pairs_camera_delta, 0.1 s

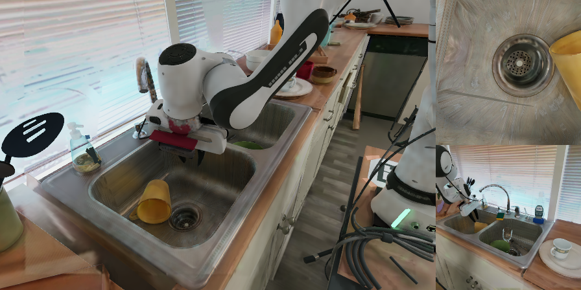R -79 47 679, -2 65 76, -96 -23 18, 42. Camera 445, -3 -82 -58

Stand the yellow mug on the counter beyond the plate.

position x=-20 y=+12 z=-2 rotation rx=+1.2 ry=-6.0 rz=-6.3 grip=-1
